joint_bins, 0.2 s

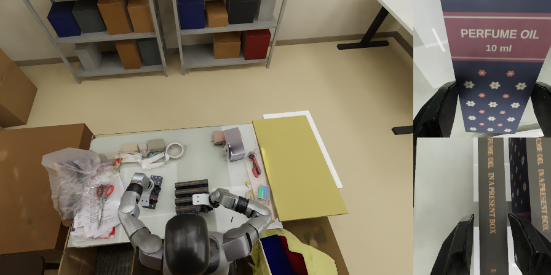R joints -44 -46 52 -22 23 49 40, 210 -22 53, -1 57 -82, 100 0 -1, 31. L joints -74 47 -73 45 95 -65 1, 330 205 22, 16 -2 -99, 22 97 1, 61. Camera -89 -46 1124, 54 -4 -84, -9 -100 -2

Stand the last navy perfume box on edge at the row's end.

111 120 116 113 142 145 140 96 132 141 158 112 63 111 56 147
